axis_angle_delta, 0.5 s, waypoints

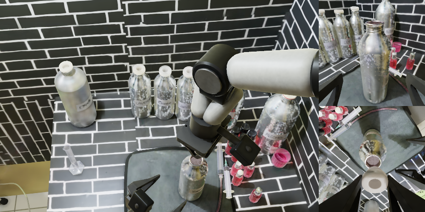R 347 -59 261, -1 0 -100, -80 61 1, 33. L 297 5 144, 68 -73 -7, -73 -68 0, 84. Camera 21 33 904, 56 -1 -83, -2 -100 0

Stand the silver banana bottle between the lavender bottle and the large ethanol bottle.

right position: 0.3 0.2 -0.9; rotation: 0.97 0.18 -0.16 0.2; gripper: 2.0
left position: 2.2 -2.7 -0.2; rotation: -0.90 -0.02 0.44 0.4; gripper: 8.5
